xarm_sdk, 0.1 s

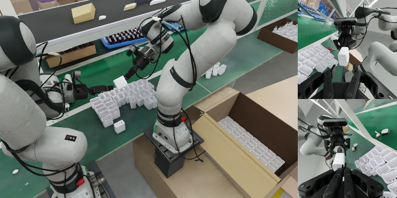R 263 -158 230, -15 91 -38, 70 -17 -69, 3. L 246 -77 236, -19 -96 -20, -73 0 68, 56. Camera -465 197 901, 57 -41 -71, -58 -81 0
right.set_servo_cartesian([263.5, -158.3, 229.8, -118.8, -38.0, 28.0])
right.set_gripper_position(28)
left.set_servo_cartesian([245.8, -76.6, 236.2, 106.8, -44.7, -23.3])
left.set_gripper_position(535)

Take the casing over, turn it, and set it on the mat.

right.set_servo_cartesian([261.1, -148.3, 240.5, -111.9, -43.9, 27.9])
right.set_gripper_position(1)
left.set_servo_cartesian([250.9, -79.0, 245.4, 103.2, -46.6, -19.6])
left.set_gripper_position(536)
